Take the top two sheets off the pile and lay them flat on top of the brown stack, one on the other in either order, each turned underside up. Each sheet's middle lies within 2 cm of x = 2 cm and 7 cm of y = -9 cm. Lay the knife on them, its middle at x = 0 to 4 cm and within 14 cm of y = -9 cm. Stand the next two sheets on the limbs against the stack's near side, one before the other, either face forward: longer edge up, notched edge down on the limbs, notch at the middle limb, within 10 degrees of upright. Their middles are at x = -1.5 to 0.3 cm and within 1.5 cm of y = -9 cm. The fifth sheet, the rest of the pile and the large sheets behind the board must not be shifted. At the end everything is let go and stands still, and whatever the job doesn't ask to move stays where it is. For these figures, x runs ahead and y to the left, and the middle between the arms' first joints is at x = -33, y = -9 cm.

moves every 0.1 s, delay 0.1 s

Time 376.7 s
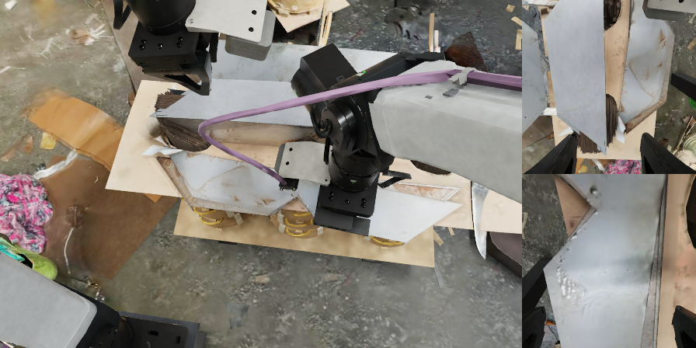C566 R524626298501600503524497597084 L482585321516599500486503401041

R501507493 L499502485493501500500
R501507493 L499502488494500500500
R501507493 L499502492496500500500
R501507493 L499502495
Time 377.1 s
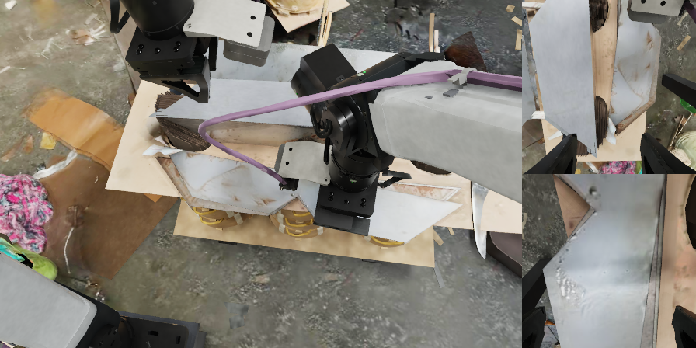C566 R524626298501600503524497597084 L481585319517598496486498401041

R501507493 L499502496
R501506494 L499502497
R500503496 L499502497
R499502498 L499502497
